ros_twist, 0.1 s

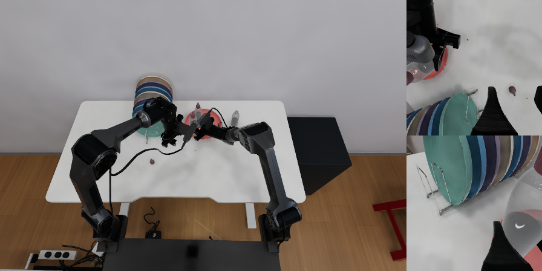R 473 7 99, 53 76 -38, 82 -57 1, 38. L 319 70 225, 7 -6 -100, -91 40 -9, 48. Camera -152 -47 1011, 53 1 -85, 0 -100 -1

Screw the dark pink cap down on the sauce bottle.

right_twist: {linear: {x: 0.057, y: -0.012, z: -0.018}, angular: {x: 0.00, y: 0.01, z: 0.08}}
right_gripper: {position: 0.000}
left_twist: {linear: {x: 0.005, y: 0.021, z: -0.020}, angular: {x: -0.01, y: 0.02, z: 0.33}}
left_gripper: {position: 0.048}
